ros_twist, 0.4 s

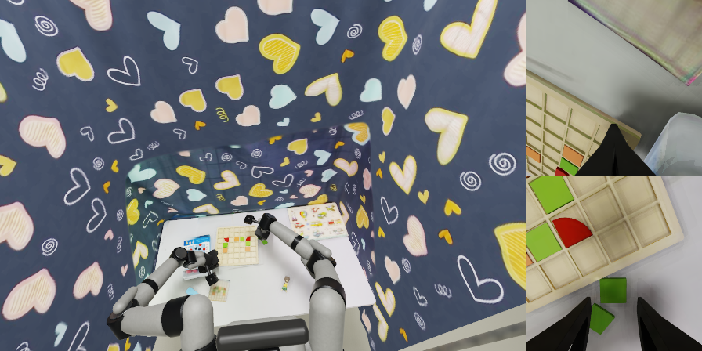R 531 -26 33, 11 21 -97, 88 -47 0, 37. L 398 198 18, 15 -36 -92, -28 88 -39, 0. Camera -87 -1 1164, 67 -4 -74, -8 -100 -1

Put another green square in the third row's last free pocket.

right_twist: {linear: {x: -0.002, y: -0.003, z: -0.010}, angular: {x: 0.00, y: 0.00, z: 0.00}}
right_gripper: {position: 0.039}
left_twist: {linear: {x: 0.000, y: 0.000, z: 0.000}, angular: {x: 0.00, y: 0.00, z: 0.00}}
left_gripper: {position: 0.000}
